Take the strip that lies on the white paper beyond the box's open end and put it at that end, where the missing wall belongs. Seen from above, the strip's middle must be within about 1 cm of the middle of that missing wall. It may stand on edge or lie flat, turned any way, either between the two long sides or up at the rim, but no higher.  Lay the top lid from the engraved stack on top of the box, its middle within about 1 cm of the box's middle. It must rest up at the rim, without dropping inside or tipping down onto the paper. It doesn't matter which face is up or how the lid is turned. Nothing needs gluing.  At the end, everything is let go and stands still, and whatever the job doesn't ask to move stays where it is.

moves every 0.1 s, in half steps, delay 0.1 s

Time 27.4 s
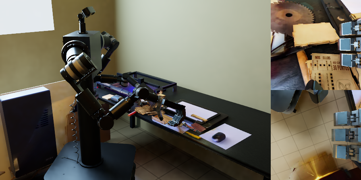C520 R550698632465591478412476541038e457670575 L521717742510583555598501481063e412667772

L500466500500508500514e515522553
L502460504500516498514
L503472508498530498513
L503484508494540497509
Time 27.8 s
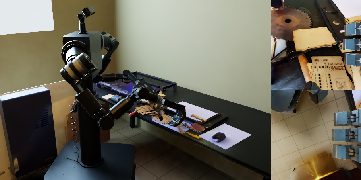C520 R550698632465591478412476541038e457670575 L521711743514584553596501472081e416671781

L501490510494544497511
L501490508494544499507
L503494506496526498500
L502498502498506498500
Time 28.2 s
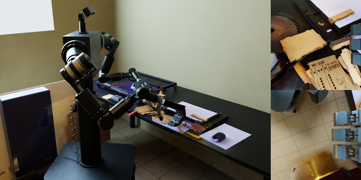C520 R550698632465591478412476541038e457670575 L521709744530585543584498446095e428676797

hold
hold
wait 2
L499512494504492502485
L501526488506482503485
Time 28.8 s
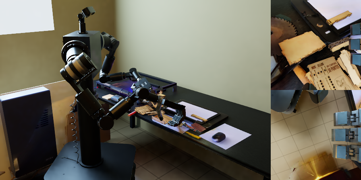C520 R550698632465591478412476541038e457670575 L522709744530585542584497446086e428676798

L501530486504478504487
L498530484504478504483
L497528492502488504500
L496524498
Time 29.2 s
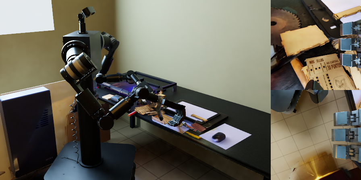C520 R550698632465591478412476541038e457670575 L522714741522584549591500457064e423675789

L496520500
L498516500
L499508506502492500500
L497502514502486500500
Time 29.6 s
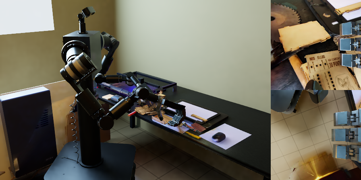C520 R550698632465591478412476541038e457670575 L522718741521584549591501459063e421674788

L494502517502484500500
L496502517502484500500
L497500510502492500500
hold
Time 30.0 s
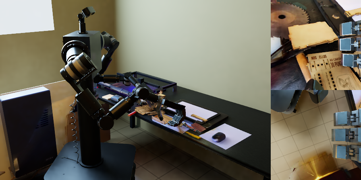C520 R550698632465591478412476541038e457670575 L521718744517584552595501468063e416672785

L498488500
L500478500
L500466502498508498518
L501456506498518498518
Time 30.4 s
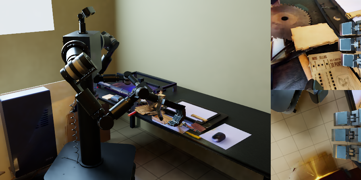C520 R550698632465591478412476541038e457670575 L520715745516584552595501468070e417672786

L501466510496534496519
L501480512493546495513
L499490508496528498500
L500494502498508500500
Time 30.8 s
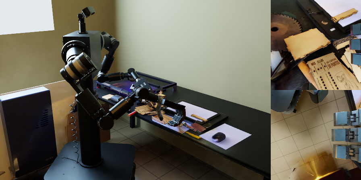C520 R550698632465591478412476541038e457670575 L520710746528585545586498449096e425676798

L500500500
Le499500490
Le497500490
hold
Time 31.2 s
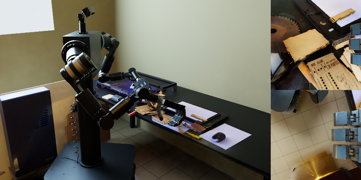C520 R550698632465591478412476541038e457670575 L520709746530585543584498446095e427676800

hold
hold
L511510507500498500500
L519518512500496498500
L513526509
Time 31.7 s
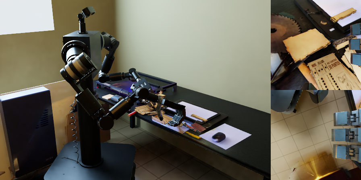C520 R550698632465591478412476541038e457670575 L521711747530585543584498446095e427676799

L506530503
L502518502
L500504500
hold
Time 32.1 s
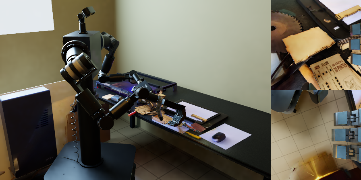C520 R550698632465591478412476541038e457670575 L523715749530585544585498447095e427676799

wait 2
L502510498498498500500
L504520496
L502520498
L500516500
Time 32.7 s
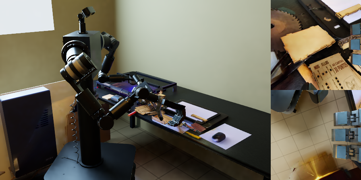C520 R550698632465591478412476541038e457670575 L523718748529585543585497448095e427676798

L502508498500500502493
L503502494500500502493
L503500494500500500494
L504500496500500500491
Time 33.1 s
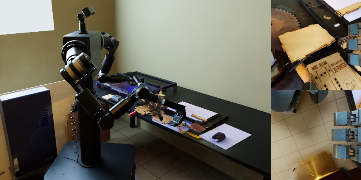C520 R550698632465591478412476541038e457670575 L524719747529585543585498448084e428676797

L502500498500500500493
L500500500500500500492
hold
hold
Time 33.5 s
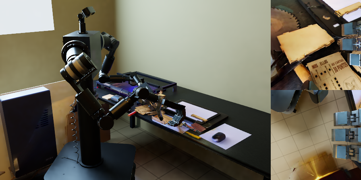C520 R550698632465591478412476541038e457670575 L524719747529585543585498447072e428676797

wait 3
L500492500
L500484500
L502468500
L500454500
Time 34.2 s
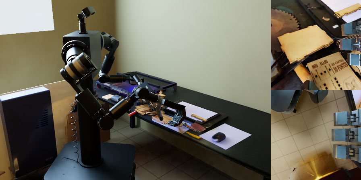C520 R550698632465591478412476541038e457670575 L524717747528586543585498448071e428676797

L502470502
L502492502
hold
hold
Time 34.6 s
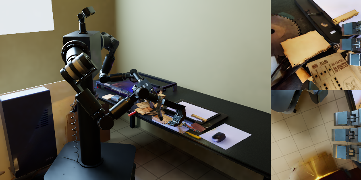C520 R550698632465591478412476541038e457670575 L524711747529586543585497448071e429677798

hold
L516484478500498498500
L532466459500498496500
L546476439497498494500
L555496430499496492500
L557504426499496494500
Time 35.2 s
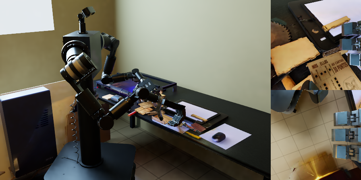C520 R550698632465591478412476541038e457670575 L531708737531585543586495449072e436677791

L557504426497496494500
L557502426497496494500
L557502424497496494500
L557502426497496492500
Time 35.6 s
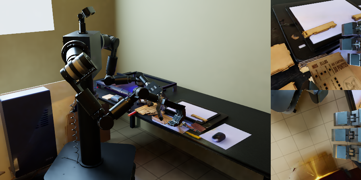C520 R550698632465591478412476541038e457670575 L543709722533584543587491452072e443676778

L555502426497496494500
L548520435500496496500e531482447
L543538445499498494500e528484457
L523532470
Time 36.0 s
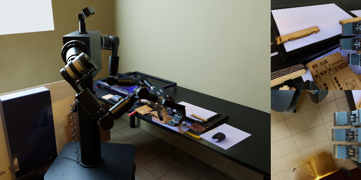C520 R550698632465591478412476541038e457670575 L555712708537582543587486454072e450673768

L503522490
L500510498
hold
hold
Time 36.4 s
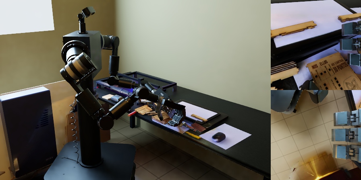C520 R550698632465591478412476541038e457670575 L556717706537582543587485454072e451672766

hold
L498496498
L496494496
L493498493
L493500491
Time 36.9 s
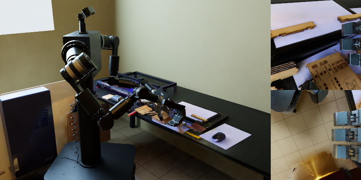C520 R550698632465591478412476541038e457670575 L556716705537582543587485454072e451672766

L497504494
L500508498
L500506500500500502511
L500502500500500500511
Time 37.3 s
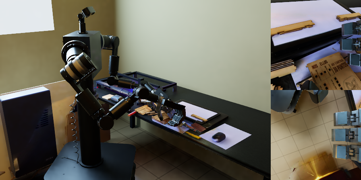C520 R550698632465591478412476541038e457670575 L555717704537583543588485454075e450672765

hold
hold
hold
hold
